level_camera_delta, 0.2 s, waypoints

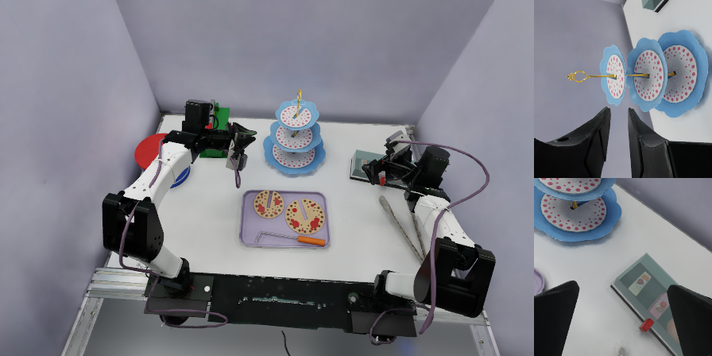R 360 707 559, -45 26 85, 83 -22 51, 92. L -34 629 582, 93 31 20, -22 91 -36, 18. Camera 921, 1 83 56, 100 -1 0

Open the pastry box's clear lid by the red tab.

R519515501495525461501 L500500500500500501499
